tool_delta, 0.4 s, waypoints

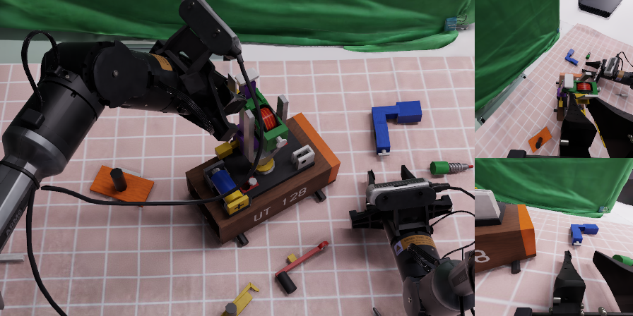R 228 835 441, -8 30 95, 99 -12 12, 46. L -11 610 436, 57 72 41, 57 2 -82, 21. Camera 861, 0 87 49, 100 0 0

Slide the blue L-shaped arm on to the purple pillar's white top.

R506505503498503501501 L506520500492501505479
